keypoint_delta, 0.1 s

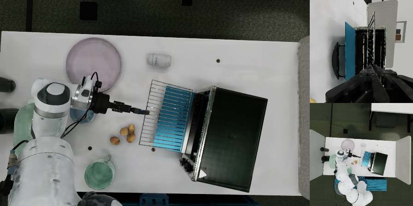R -17 764 -6, 94 27 -20, 26 -96 -5, 4. Camera 935, 3 100 4, 100 -3 0

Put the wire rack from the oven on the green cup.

R501481499503490495500498495
